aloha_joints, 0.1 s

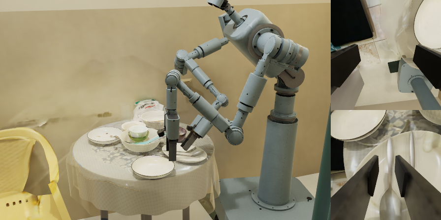R joints -154 -110 -45 94 26 -78 -38, 345 96 65, 63 20 -75, 13 -98 -15, 26. L joints -156 -88 102 -113 -6 132 -15, 456 420 197, 1 3 -100, -1 -100 -3, 88. Camera 624 1774 882, -10 -93 -34, -99 11 0
[-2.728, -1.537, 1.783, -1.970, -0.106, 2.312, -0.254, 1.00, -2.679, -1.925, -0.792, 1.643, 0.447, -1.355, -0.666, 0.30]

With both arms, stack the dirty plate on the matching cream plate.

[-2.728, -1.537, 1.783, -1.970, -0.106, 2.312, -0.254, 1.00, -2.670, -1.926, -0.780, 1.653, 0.457, -1.366, -0.669, 0.30]
